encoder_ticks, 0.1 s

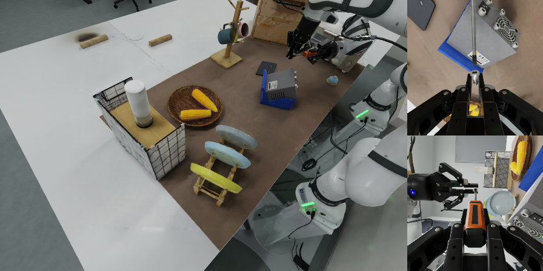R joints -22 -12 35 -156 126 98 -59, 434 -55 239, 33 94 12, 5 10 -99, 25. L joints 6 2 -43 -100 5 100 75, 483 84 261, 3 9 -100, -94 35 0, 13. Camera 254 958 743, 34 -44 -83, -72 -69 8
1800,1914,2442,274,3476,3161,1376,25,2118,2075,1563,905,2109,3189,2896,13

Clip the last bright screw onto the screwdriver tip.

1800,1914,2442,274,3476,3161,1376,0,2111,2082,1559,909,2117,3190,2870,0
